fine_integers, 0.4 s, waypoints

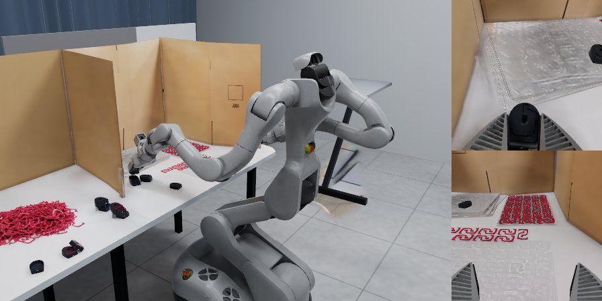R 125 -225 133, 90 1 -43, 0 -100 -3, 119. L 452 243 67, 73 -22 -64, -29 -96 0, 36. Base. Camera -961 1443 818, 56 -76 -34, -80 -59 0
12454,-22543,13322,-26375,193,-16636,11868,45189,24313,6704,27143,-4039,12622,3638,0,0,0

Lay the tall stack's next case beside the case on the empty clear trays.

12462,-22552,13337,-26380,197,-16639,11867,51665,16744,7385,27195,-4030,12514,3241,-8,0,-2
